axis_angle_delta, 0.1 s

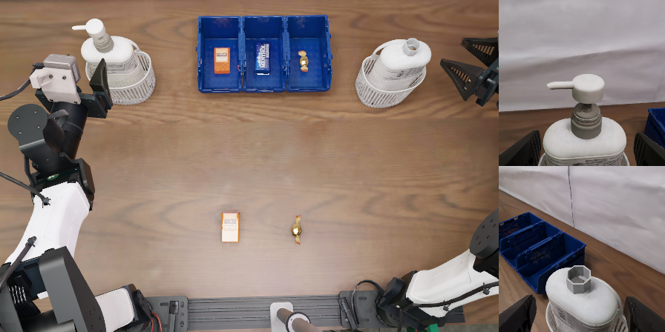R 433 -350 249, 70 67 -25, 69 -73 -2, 59. L 432 311 240, 99 -13 -9, -13 -99 2, 60. Camera 30 36 908, 29 -2 -96, -3 -100 1

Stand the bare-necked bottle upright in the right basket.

done
